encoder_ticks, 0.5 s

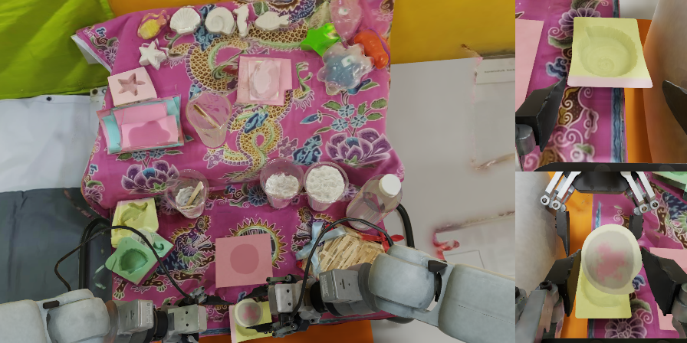R joints -28 30 -49 110 23 -8 -29, 250 -13 99, -1 77 -64, 100 2 1, 49. L joints 10 -37 82 -97 -34 -8 15, 239 23 22, -1 -77 -63, -100 -1 3, 79. Camera 129 -19 1054, 38 -3 -93, -8 -100 0
1725,2393,1495,3303,2309,1958,1719,49,2163,1627,2976,941,1659,1962,2218,79

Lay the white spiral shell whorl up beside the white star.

1694,2381,1517,3248,2361,2131,1717,41,2152,1670,2944,971,1432,1924,2389,80
